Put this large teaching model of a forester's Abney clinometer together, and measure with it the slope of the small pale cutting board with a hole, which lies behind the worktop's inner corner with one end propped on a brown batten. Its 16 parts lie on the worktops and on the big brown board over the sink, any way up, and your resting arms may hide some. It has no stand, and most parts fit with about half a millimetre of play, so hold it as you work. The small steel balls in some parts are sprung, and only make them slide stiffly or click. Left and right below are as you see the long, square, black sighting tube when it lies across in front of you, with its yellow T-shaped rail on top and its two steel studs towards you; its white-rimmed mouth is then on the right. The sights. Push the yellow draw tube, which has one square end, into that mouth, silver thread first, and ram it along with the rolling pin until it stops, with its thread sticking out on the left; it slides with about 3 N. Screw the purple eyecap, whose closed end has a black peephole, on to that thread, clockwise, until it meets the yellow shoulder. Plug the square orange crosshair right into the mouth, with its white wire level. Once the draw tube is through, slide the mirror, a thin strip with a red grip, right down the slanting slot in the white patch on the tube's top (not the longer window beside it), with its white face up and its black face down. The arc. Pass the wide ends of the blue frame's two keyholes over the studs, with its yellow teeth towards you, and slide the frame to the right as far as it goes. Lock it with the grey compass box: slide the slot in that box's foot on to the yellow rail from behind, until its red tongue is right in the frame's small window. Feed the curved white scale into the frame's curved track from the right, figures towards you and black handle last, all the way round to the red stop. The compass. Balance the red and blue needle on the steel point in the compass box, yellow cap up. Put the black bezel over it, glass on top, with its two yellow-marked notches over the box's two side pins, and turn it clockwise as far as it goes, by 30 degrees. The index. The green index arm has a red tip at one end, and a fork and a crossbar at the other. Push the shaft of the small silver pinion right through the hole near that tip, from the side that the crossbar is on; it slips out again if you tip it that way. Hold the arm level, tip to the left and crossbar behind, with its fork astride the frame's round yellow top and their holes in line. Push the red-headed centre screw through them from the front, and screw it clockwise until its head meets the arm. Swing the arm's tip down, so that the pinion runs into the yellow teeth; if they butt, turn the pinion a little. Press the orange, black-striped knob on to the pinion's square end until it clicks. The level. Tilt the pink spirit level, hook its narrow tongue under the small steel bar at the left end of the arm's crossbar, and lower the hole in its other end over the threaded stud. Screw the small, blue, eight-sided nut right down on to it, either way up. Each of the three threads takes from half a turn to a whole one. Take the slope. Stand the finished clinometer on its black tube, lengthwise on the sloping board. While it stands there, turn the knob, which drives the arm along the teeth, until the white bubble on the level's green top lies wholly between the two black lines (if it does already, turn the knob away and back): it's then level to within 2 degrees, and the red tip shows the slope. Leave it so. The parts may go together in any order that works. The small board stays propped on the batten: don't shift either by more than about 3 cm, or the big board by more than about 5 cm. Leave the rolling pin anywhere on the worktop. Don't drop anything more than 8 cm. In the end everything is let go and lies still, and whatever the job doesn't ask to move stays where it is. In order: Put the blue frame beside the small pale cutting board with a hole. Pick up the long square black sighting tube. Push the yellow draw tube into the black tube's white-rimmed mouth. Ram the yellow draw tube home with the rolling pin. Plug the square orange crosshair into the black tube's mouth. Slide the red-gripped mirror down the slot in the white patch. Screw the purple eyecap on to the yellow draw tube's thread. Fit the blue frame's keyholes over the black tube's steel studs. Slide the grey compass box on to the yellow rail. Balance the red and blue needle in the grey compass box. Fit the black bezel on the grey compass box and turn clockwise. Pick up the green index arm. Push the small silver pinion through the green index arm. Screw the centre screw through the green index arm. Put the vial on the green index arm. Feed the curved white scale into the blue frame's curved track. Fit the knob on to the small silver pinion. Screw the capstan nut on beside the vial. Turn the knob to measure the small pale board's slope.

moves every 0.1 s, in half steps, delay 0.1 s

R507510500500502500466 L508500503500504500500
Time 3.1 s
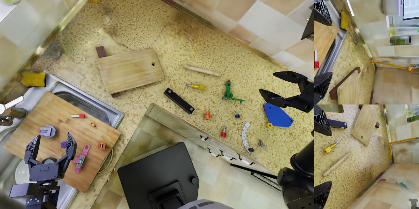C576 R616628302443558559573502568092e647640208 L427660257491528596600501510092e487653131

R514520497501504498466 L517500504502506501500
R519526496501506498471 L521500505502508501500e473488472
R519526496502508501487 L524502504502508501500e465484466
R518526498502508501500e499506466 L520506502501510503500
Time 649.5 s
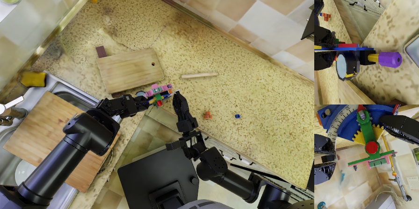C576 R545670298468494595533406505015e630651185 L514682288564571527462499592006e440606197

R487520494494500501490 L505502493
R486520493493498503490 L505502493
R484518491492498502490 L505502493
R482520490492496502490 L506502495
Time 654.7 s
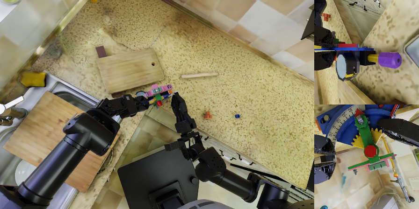C576 R542673296468497595537407509008e629651186 L514682288564571527462499592006e440606197

R497502501498500499492 L503502495
R505494506 L503502495
R505492506 L503502495
R500500500500500500500 L503502495
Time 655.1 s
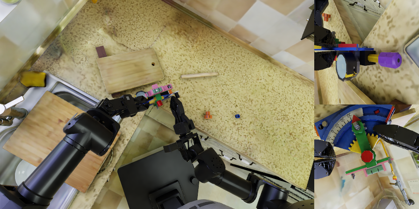C576 R541674295467498594536407511000e629651186 L514682288564571527462499592006e440606197

R500500500 L503502495
L503502495
L503502495
L503502495
L503502495
R500500500500500500532 L503502495
R502500501500500500532 L503502495
R502500501500500500526 L503502495
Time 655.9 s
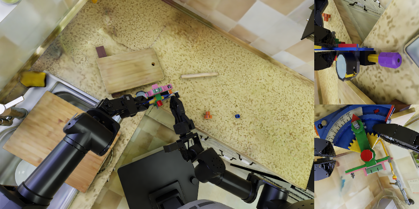C576 R541674295467498594536408511013e629651186 L514682288564571527462499592006e440606197

R500500500500500500510 L503502495
L503502495
L503502495
L503502495
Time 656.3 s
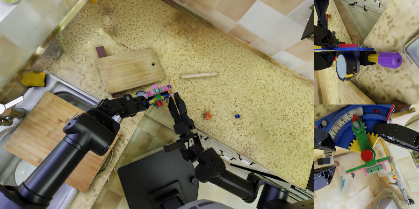C576 R541674295467498594536407511030e629651186 L514682288564571527462499592006e440606197

L503502495
R503500502501500498500 L503502495
R508502503503498495500 L503502495
R509502504502498494500 L503502495
R509502504502498494500 L503502495
R508500503 L503502495
R509502504502498494500 L503502495
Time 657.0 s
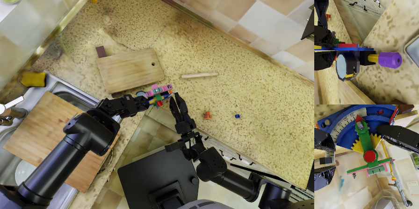C576 R543674296466498594533406510030e631650187 L514682288564571527462499592006e440606197

R508502503502498494500 L503502495
R508500503503498495500 L503502495
R507500505502498497500 L503502495
R508500506501498496500 L503502495
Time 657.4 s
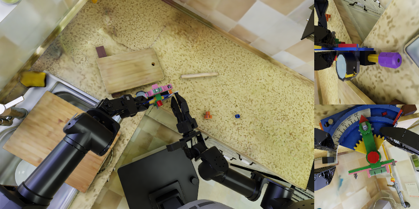C576 R544674297464498593530405509030e633650188 L514682288564571527462499592006e440606197

R508502503 L503502495
R508500503502498497500 L503502495
R508502503503498495500 L503502495
R509500504502498494500 L503502495
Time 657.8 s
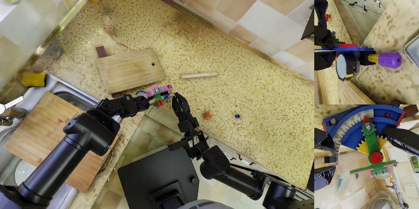C576 R545675297463498593528404509030e634649189 L514682288564571527462499592006e440606197

R505500503 L503502495
R503498502 L503502495
L503502495
L503502495
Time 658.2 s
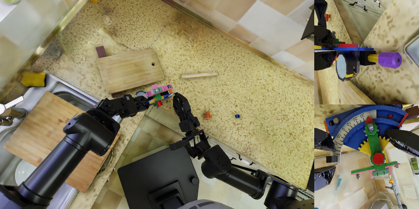C576 R546675298462499593525404509030e636648189 L514682288564571527462499592006e440606197

L503502495
L503502495
L503502495
L503502495
L503502495
L503502495
L503502495
L503502495
L503502495
L503502495
R500500500500500500469 L503502495
R500500500500500500469 L503502495
R500500500500500500478 L503502495
R500502500500500500487 L503502495
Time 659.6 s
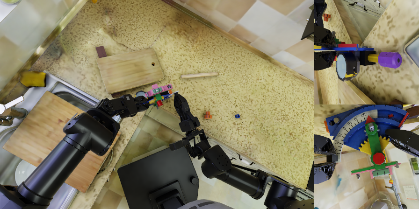C576 R546675298462499593525404509013e636648189 L514682288564571527462499592006e440606197

R500502500500500500487 L503502495
R500500500500500500487 L503502495
R496506499498498506490 L503502495
R494510498496498512490 L503502495
R491514499493498517490 L503502495
R489516498491500520490 L503502495
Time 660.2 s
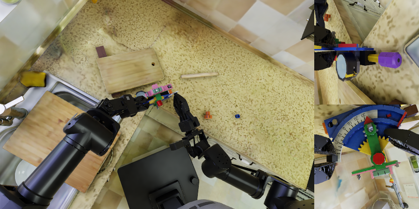C576 R546676298461498592531405511013e635648189 L514682288564571527462499592006e440606197

R488518496491500520490 L503502495
R488516496492500522490 L503502495
R488516496492498522490 L503502495
R488516496491498520490 L503502495
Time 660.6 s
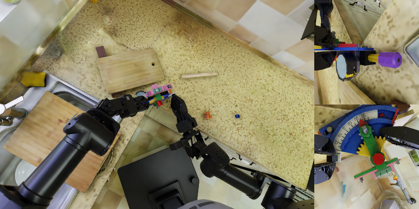C576 R544680297462498592544412517013e633649188 L514682288564571527462499592006e440606197

R492508497494500513490 L503502495
R492508497495500511490 L503502495
R489510498494500515490 L503502495
R489508498495500514490 L503502495
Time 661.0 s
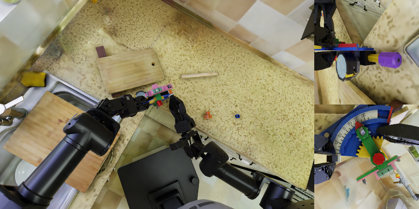C576 R543682296462499592553418521014e632650188 L514682288564571527462499592006e440606197

R491508499496500512490 L503502495
R489508498495498514490 L503502495
R492508497494500513490 L503502495
R494504498497500508490 L503502495
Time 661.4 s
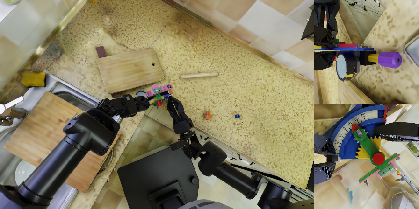C576 R541684296462499592560424524013e630651187 L514682288564571527462499592006e440606197

R492504497497500508490 L503502495
R491506499496500509490 L503502495
R491506499496500509490 L503502495
R492504497496500509490 L503502495
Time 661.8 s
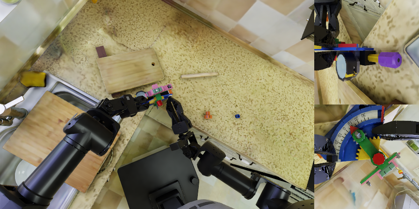C576 R540685295462499592564428525014e629651187 L514682288564571527462499592006e440606197

R494504498497500508490 L503502495
R494504498497498508490e500500510 L503502495
R491504499496498509490e501500513 L503502495
R491504499497500508490 L503502495
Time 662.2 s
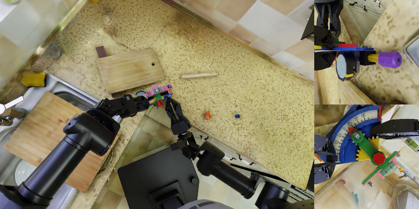C576 R540686295462499592568432527014e629651188 L514682288564571527462499592006e440606197

R489504498497500508490 L503502495
R492504497496500509490 L503502495
R489506498496498509490 L503502495
R488506496496498509490 L503502495
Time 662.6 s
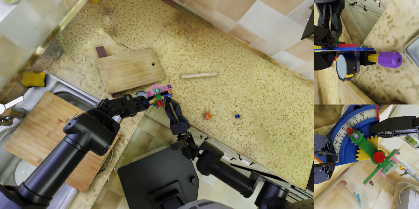C576 R539687295462498592572436528013e628652188 L514682288564571527462499592006e440606197

R488508496495498507490 L503502495
R488508496 L503502495
R489506495 L503502495
R489506495 L503502495
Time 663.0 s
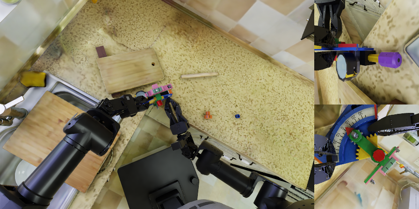C576 R539687295462497593574439528014e628652188 L514682288564571528462499592006e440606197

R489508495 L503502495
R489506495 L503502495
R489506495 L503502495
R489506495 L503502495
R489506495 L503502495
R489506495 L503502495
R489508495 L503502495
R489506495 L503502495
R489506495 L503502495
R489506495 L503502495
R494504498499500502490 L503502495
R500500500 L503502495
R498500499500500500514 L503502495
R497502501500500500514 L503502495
R497502501500500500512 L503502495
R497498501500500500506 L503502495
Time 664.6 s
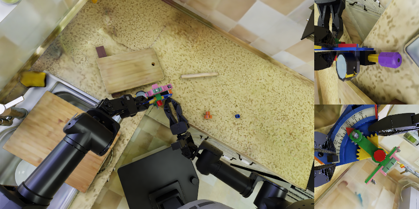C576 R539687295462497593574439528023e627652188 L514682288564571527462499592006e440606197

R496496499 L503502495
R496498499 L503502495
L502502497
L502502497
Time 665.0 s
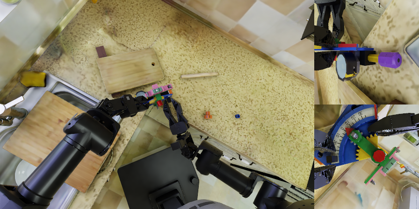C576 R539687295463497593574439528027e627652188 L514682288565571527462499592006e440606197

R505500489 L502502497
R509500477 L502502497
R513502470 L502502497
R513500470499498497540 L502502497
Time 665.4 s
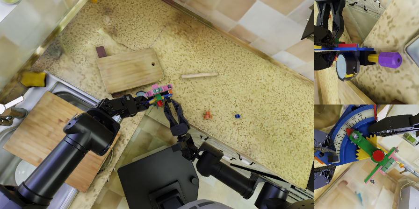C576 R540687293463497593574439528027e629651187 L514682288565571527462499592006e440606197

R515498471502496494540 L502502497
R517498473501496491532 L502502497
R514500476500498493513 L502502497
R514490483502496487500 L502502497
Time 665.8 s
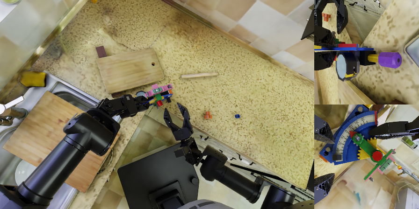C576 R542686288461498592571436529065e633649184 L514682288565571527462499592006e440606197

R518484488505492479500e546478507 L502502497
R517482493505492479500e544478511 L502502497
R515482493505492479500 L502502497
R514480490504490476500 L502502497
